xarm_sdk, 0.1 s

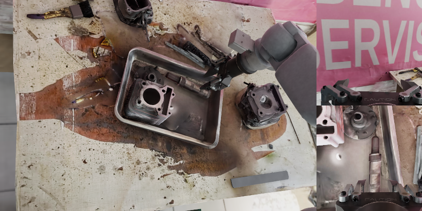R 518 -508 71, 12 14 -98, 90 -44 5, 44. L 419 311 253, 92 -29 -25, -29 -96 1, 101. Camera 146 -2 847, 33 -38 -86, -13 -92 36
right.set_servo_cartesian([518.1, -507.7, 70.5, 177.0, -10.2, 64.5])
right.set_gripper_position(370)
left.set_servo_cartesian([419.0, 311.5, 253.3, 177.4, -75.6, -14.6])
left.set_gripper_position(850)

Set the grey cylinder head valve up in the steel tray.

right.set_servo_cartesian([513.9, -512.4, 92.5, 172.6, -3.7, 69.5])
right.set_gripper_position(456)
